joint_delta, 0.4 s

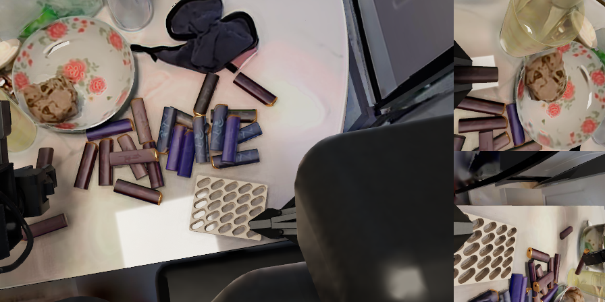R joints 22 -34 41 -121 15 17 36, 139 44 30, 8 82 -56, 100 -9 1, 0. L joints 58 62 31 -134 84 47 31, 254 361 82, 40 -5 -91, -10 -100 1, 20. Camera 69 109 874, 22 -3 -97, -15 -99 0

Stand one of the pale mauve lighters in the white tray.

R501501500504502508499500 L391672435580881504724494
